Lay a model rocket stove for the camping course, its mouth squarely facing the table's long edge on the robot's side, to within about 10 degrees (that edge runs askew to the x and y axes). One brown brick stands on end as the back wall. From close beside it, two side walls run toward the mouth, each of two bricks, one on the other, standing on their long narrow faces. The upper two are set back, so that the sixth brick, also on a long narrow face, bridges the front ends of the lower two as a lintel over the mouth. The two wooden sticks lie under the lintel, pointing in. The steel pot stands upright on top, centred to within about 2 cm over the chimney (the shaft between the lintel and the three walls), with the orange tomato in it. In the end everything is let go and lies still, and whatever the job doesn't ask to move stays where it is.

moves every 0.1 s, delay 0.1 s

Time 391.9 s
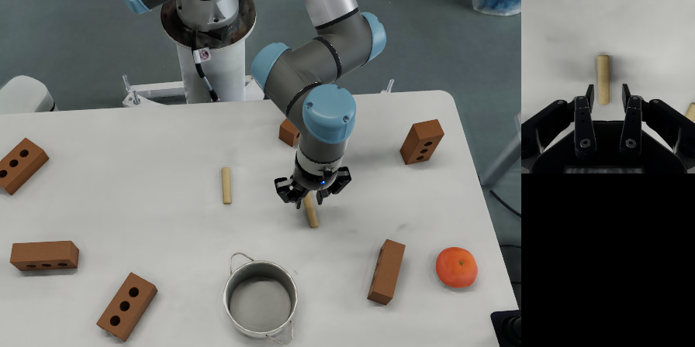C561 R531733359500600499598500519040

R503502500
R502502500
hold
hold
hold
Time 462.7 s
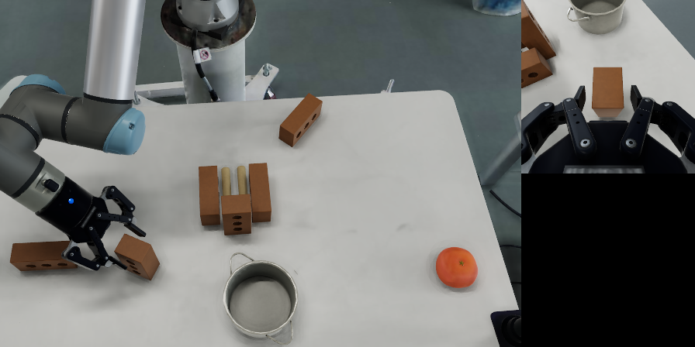C561 R453720329564571471541500591063

R501505500
R501504500
R501504500
R500504500
R500505500
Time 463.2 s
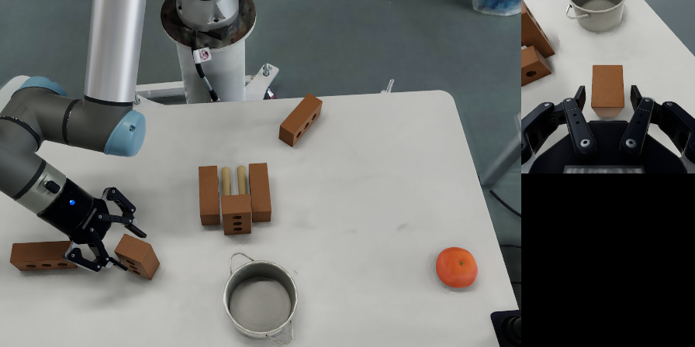C561 R453722329564571471541500591063

R501505501
R501505501
R501505501
R501504500
R500503500
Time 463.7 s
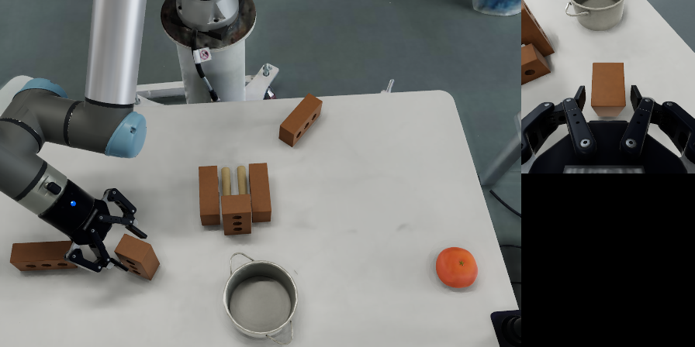C561 R453723329564571471541500591063

hold
R500501500500500500460
R501500500500500500460
R501500500500500500460
hold
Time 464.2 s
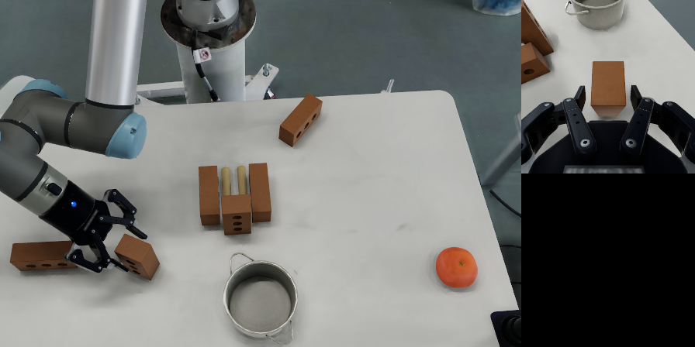C561 R453723329564571471541500591049

R501500500500500500460
R500500500500500500463
R500500500500499500463
R500494500500499500463
R500488500
